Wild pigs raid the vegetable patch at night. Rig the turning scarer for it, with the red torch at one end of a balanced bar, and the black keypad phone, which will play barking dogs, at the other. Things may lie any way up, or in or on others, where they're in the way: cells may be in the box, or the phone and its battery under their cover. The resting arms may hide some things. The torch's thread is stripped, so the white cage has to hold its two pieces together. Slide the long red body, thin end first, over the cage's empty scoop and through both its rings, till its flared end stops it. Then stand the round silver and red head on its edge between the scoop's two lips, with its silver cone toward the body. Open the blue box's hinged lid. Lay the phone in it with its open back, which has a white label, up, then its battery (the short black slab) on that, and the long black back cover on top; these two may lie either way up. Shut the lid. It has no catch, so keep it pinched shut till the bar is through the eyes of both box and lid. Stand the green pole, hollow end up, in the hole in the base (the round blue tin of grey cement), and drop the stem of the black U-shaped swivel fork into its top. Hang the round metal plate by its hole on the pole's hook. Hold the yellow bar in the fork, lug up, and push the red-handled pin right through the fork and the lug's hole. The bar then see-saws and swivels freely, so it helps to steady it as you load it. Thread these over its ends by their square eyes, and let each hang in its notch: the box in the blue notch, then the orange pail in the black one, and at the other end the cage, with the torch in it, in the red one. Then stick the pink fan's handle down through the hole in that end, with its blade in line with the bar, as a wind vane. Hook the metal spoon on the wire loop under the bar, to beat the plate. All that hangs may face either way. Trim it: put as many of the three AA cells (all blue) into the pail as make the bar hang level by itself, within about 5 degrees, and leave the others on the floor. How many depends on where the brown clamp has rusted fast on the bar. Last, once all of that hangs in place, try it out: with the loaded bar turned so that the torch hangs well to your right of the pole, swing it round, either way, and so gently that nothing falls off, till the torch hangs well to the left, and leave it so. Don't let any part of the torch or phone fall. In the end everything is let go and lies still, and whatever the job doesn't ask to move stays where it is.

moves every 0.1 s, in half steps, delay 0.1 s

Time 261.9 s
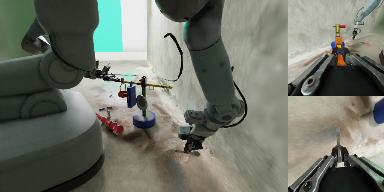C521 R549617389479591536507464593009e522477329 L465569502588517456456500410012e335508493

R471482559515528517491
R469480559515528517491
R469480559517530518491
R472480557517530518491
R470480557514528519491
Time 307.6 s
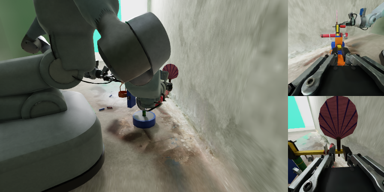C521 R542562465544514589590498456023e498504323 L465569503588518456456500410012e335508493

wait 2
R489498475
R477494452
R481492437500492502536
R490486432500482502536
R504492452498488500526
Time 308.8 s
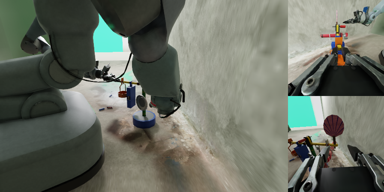C521 R541557445524516596597498476059e499484311 L465569502588517456456499410012e335509491

R531490447496480497500 L507494516504508503490
R531486449498480498500 L507494514504508503490
R522486441498474500500e498494498 L507494514501510504490
R533490448496482497500e495500497 L507494514502508502490
R533490450496482499500 L507496514504508503490
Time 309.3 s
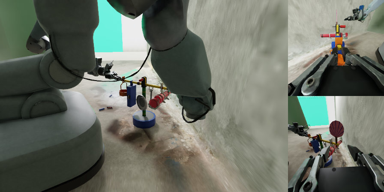C521 R544553430498517599600499502059e501478310 L467568506584522449448500414012e338508499

R521488439498474502500 L507494514503510505490
R531488451498484498500 L505494513502508502490
R533490452498482498500 L506496511502506502490
R522486441498472500500e508540522 L510494512501508504490
R536488452498484498500e505534517 L507494514504508503490
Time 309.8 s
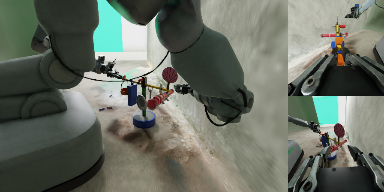C521 R546550418475518595597501525059e503480311 L469566508579525444442500418012e341508505

R529494479 L509494514504508503490
R509500496 L511492515503512505490
L515490517503514505490
L515492517503512505490
L515492517503512505490e524482550
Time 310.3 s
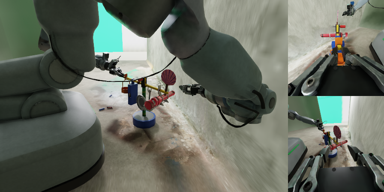C521 R550549413472519594596500529059e503484313 L471564512572529437434500425012e347508513

L515492517505512503490e526476552
L513492517505512503490
L513492515503512505490
L510494512504508503515
L505498507502502500515e507488518
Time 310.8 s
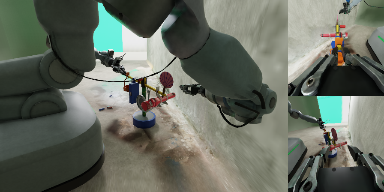C521 R551549413472519594596500529059e503484313 L474562515564534431427500432012e353505522

L500502502500500500512e500488510
hold
hold
hold
hold
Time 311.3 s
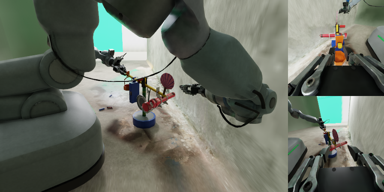C521 R551549413472519594596500529059e503484313 L474562515563534431426500433025e354504524

L492494511
L484490517
L481492521
L489498512e495470522
L490498510e495464523
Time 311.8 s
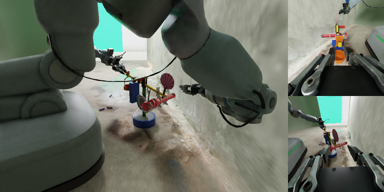C521 R551549413472519594596500529059e503484313 L472560518564534431426500432025e353501525

L488500508
L490498510
L488498510
L487498512e497472516
L490496510e498468520
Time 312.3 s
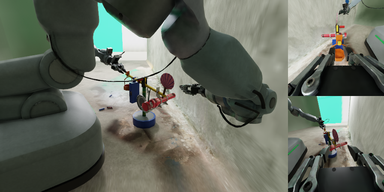C521 R551549413472519594596500529059e503484313 L470559521564534431426500433025e352496529

L493502505
hold
hold
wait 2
L488526508503492507509
L472552515507486514509
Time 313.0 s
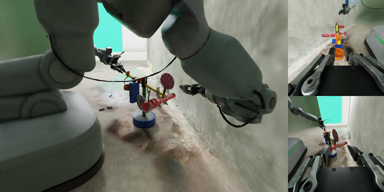C521 R551549413472519594596500529059e503484313 L469559522563534431426500433025e352493531

L459566512508484518506
L475538503504492511500
L475538503504492511500
L471552512507486514500
L461566510508484518500
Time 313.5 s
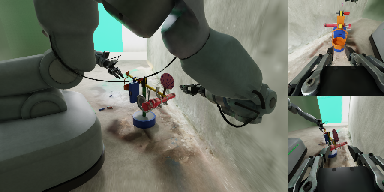C521 R551549413472519594596500529059e503484314 L463571526567545441435497424033e348488530

L475538503504492511500
L477536503504492511500
L471552512507486514500
L461564510509486516500
L475538503504492511500
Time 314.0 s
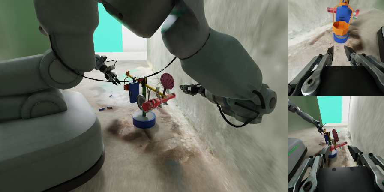C521 R551549413472519594596500529059e503484314 L456584530568556453446495416033e344485529

L477536503504490511500
L471552510507486514500
L461564508507486516500
L477538501504492509500
L475540503504490511500
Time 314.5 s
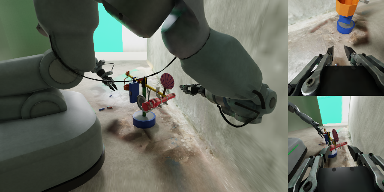C521 R551549413472519594596500529059e503484314 L449598533565567465457494410033e342484527

L469554512507486516500
L462564506507484518500
L476540499504490509500
L475540501504492509500
L469554512507486514500
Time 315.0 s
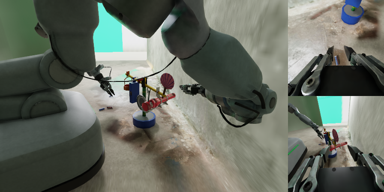C521 R551549413472519594596500529059e503484314 L442609536561576476468496405033e341487524

L465560511507484516500
L478538506504492511500
L483530505502494509500
L484530509505492507500
L483532505505492507500
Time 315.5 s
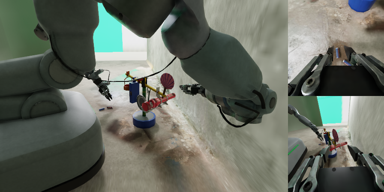C521 R551549413472519594596500529059e503484314 L436620539554583486478498402033e340490522

L485526503503494507500
L491518504501494504500
L491516504501496504500
L491514502501496504500
L493514503503496505500
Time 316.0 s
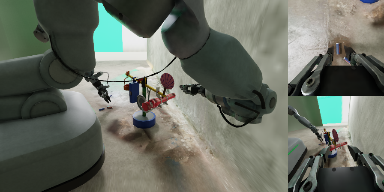C521 R551549413472519594596500529059e503484314 L433626540551585490484499401033e340493520

L494514501
L494512501502498502500
L496508501
L498504500
hold
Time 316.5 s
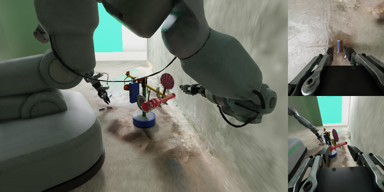C521 R551549413472519594596500529059e503484314 L431628541549587493486500401033e341495519

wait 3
L502508498
L507516497
L507518497
L507518497
L506518499
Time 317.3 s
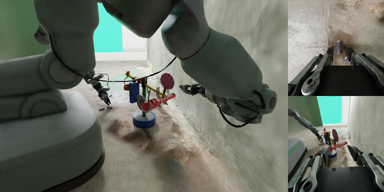C521 R551549413472519594596500529059e503484314 L432631541549587493486500401033e342497518

L507518497
L504512499
L504510499
L504510499
L505514497
